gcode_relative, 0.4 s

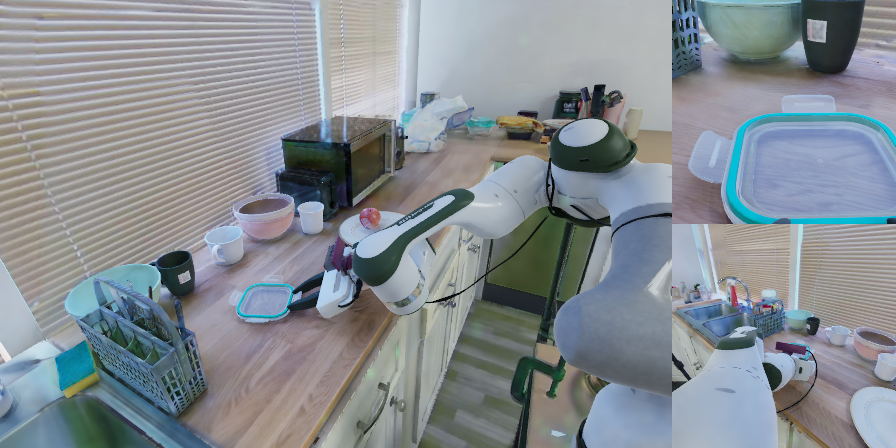R 632 -81 258, 81 32 -48, 37 -93 0, 50. Camera 193 469 813, 44 -77 -46, -88 -47 -5

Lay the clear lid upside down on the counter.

G91 G1 X0.4 Y-0.2 Z28.6 A0.0 B0.0 C0.0 S44.2
